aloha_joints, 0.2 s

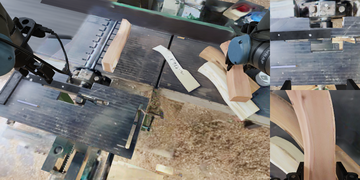R joints -81 -112 -101 -58 91 22, 597 -340 75, 0 0 -100, -22 -97 0, 54. L joints -63 -90 -109 -72 91 44, 476 399 197, 0 0 -100, -30 -95 0, 87. Camera 151 75 738, 46 1 -89, 1 -100 0
[-1.108, -1.563, -1.900, -1.252, 1.597, 0.765, 0.99, -1.411, -1.954, -1.766, -1.012, 1.592, 0.381, 0.62]

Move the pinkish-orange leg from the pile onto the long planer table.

[-1.037, -1.504, -1.943, -1.266, 1.599, 0.835, 1.00, -1.411, -1.949, -1.766, -1.016, 1.592, 0.381, 0.16]
